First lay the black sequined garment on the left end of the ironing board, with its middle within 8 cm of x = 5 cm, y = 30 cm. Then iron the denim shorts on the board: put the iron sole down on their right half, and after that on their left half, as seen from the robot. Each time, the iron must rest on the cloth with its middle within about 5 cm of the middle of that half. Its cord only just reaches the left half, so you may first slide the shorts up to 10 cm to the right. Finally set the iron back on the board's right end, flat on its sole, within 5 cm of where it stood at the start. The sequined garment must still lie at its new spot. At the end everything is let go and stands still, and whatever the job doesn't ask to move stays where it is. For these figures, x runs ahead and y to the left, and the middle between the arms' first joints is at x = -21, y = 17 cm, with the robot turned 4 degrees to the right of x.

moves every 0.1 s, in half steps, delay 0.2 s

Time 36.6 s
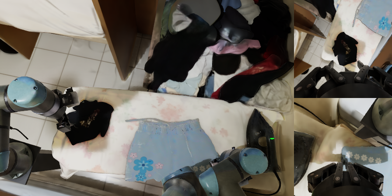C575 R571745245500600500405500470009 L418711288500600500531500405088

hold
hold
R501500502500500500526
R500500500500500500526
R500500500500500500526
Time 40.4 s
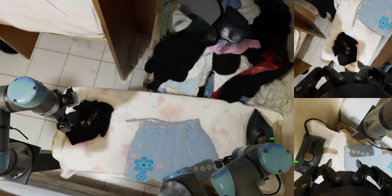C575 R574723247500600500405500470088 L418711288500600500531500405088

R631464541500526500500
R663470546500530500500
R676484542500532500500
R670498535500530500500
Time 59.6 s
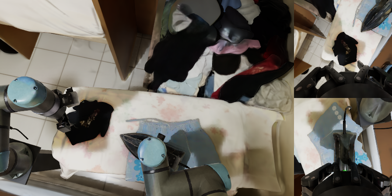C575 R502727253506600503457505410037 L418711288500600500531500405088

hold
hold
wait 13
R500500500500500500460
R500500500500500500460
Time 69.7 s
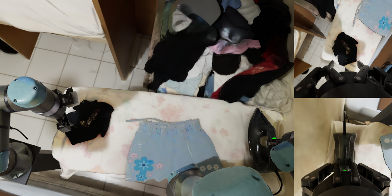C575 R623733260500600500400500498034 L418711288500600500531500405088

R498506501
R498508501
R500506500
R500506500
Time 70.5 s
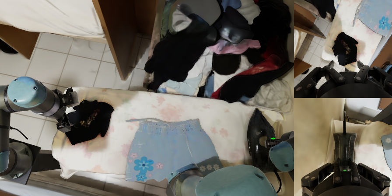C575 R623735260500600500400500498034 L418711288500600500531500405088

hold
R500502500500500500527
R500500500500500500527
R500500500500500500527
R500500500500500500518
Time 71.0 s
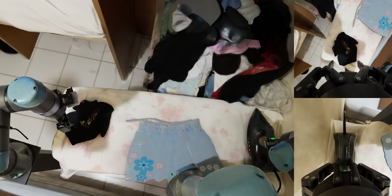C575 R623735260500600500400500498038 L418711288500600500531500405088

R500500500500500500505
hold
hold
hold
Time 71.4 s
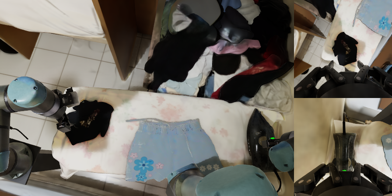C575 R623735260500600500400500498060 L418711288500600500531500405088

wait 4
R500488500
R500476500
R500466500
R500466500
R500476500
R500476500500500500514
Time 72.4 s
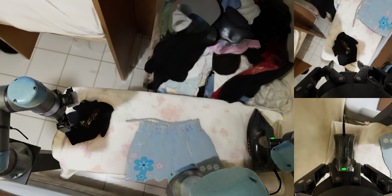C575 R623732260500600500400500498060 L418711288500600500531500405088

R498474501500500500514
R498466501500500500513
R498466501
R498466501
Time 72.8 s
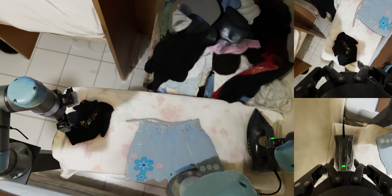C575 R623726260500600500400500498074 L418711288500600500531500405088

R498466501
R498470501
R498470501500500500514
R496468501500500500514
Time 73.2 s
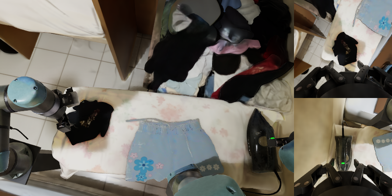C575 R622720260500600500400500498074 L418711288500600500531500405088

R496466501500500500513
R496470501
R498484501
R498494501
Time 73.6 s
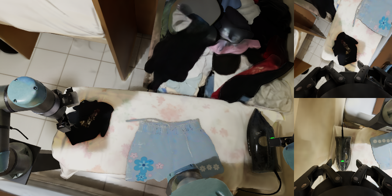C575 R622715261500600500400500498088 L418711288500600500531500405088

hold
hold
hold
hold
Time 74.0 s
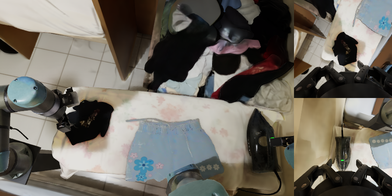C575 R621713261500600500400500498088 L418711288500600500531500405088

hold
hold
hold
hold
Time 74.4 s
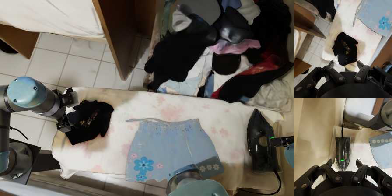C575 R621713261500600500400500498088 L418711288500600500531500405088

hold
hold
hold
hold
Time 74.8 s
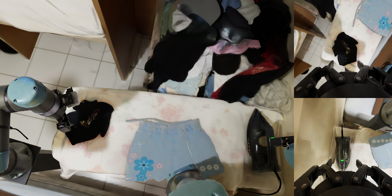C575 R621713261500600500400500498088 L418711288500600500531500405088

done
